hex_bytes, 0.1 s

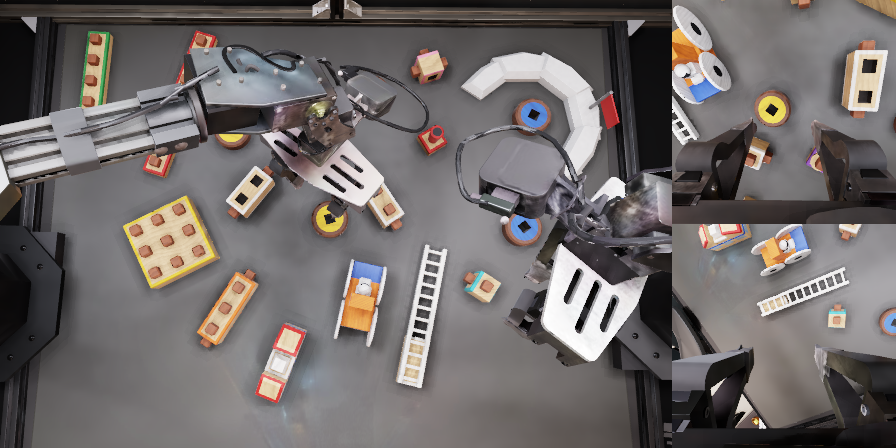R 171 456 -2, -28 94 -20, 56 32 76, 50. L -22 631 128, 2 98 -19, -78 13 61, 55. Camera 712, 0 99 14, 100 0 0

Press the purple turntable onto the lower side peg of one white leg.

8008008008008008001B27928337EB81880A68E005
